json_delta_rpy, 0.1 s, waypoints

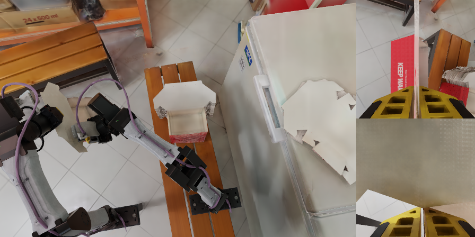R 305 230 400, -14 80 -58, 97 23 9, 2. L 370 292 510, 58 -10 -81, 32 -88 34, 3. Camera 75 -68 1222, 29 -5 -96, -16 -99 0

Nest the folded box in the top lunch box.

{"right": {"position": {"x": -1.3, "y": 0.6, "z": 1.1}, "grip": 0.00}, "left": {"position": {"x": 0.5, "y": 0.9, "z": 0.8}, "rotation": {"roll": 0.6, "pitch": -0.3, "yaw": 0.5}, "grip": 0.45}}
